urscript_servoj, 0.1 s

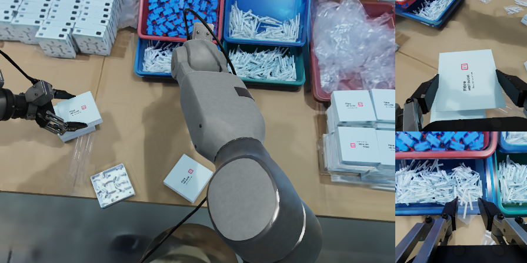R joints -140 -75 80 55 139 -29 19, 788 -85 71, 55 12 -83, 20 -98 -1, 34. L joints -30 -26 79 -100 -78 24 13, 567 165 71, 46 -52 -72, -74 -67 0, 84. Camera 240 -239 852, 41 12 -90, 28 -96 0
servoj([-2.4516, -1.3138, 1.3927, 0.9603, 2.4309, -0.5001, 0.3272]) # right
rq_move(168) # right
servoj([-0.5162, -0.4602, 1.3831, -1.7451, -1.3631, 0.4244, 0.2249]) # left
rq_move(42) # left

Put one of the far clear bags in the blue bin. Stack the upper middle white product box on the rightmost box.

servoj([-2.4598, -1.3391, 1.3957, 0.9139, 2.4307, -0.5078, 0.3215]) # right
rq_move(255) # right
servoj([-0.5233, -0.4391, 1.3876, -1.7335, -1.3379, 0.4096, 0.2677]) # left
rq_move(147) # left
